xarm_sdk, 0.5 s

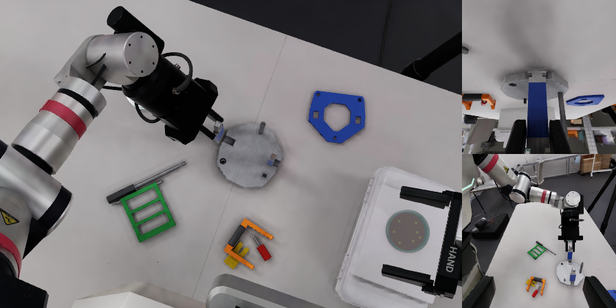R 242 -175 396, -7 94 -33, 99 2 -14, 88. L 348 120 87, -9 -65 -76, 99 -13 -1, 22. Camera 165 19 1067, 15 5 -99, 33 -94 0
right.set_servo_cartesian([242.0, -174.6, 395.5, -156.6, -68.6, 69.2])
right.set_gripper_position(850)
left.set_servo_cartesian([348.3, 119.7, 87.1, -179.1, 40.9, 83.2])
left.set_gripper_position(209)

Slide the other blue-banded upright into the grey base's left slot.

left.set_servo_cartesian([348.3, 113.5, 87.2, -179.2, 40.8, 83.1])
left.set_gripper_position(0)
